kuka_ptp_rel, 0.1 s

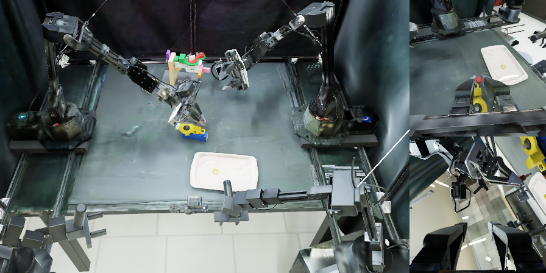R joints -45 18 36 87 96 -25, 58 -107 200, -79 62 6, -35 -36 -86, 31. L joints 4 14 35 56 -24 -40, -32 -24 104, -29 -80 -52, -94 33 1, 12. Camera -883 -16 1017, 65 -2 -76, -2 -100 0

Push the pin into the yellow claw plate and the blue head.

R: GRIP(31.8)
L: PTP_REL {A1 0.24, A2 0.41, A3 0.07, A4 -0.23, A5 -0.46, A6 0.88}
L: GRIP(0.0)
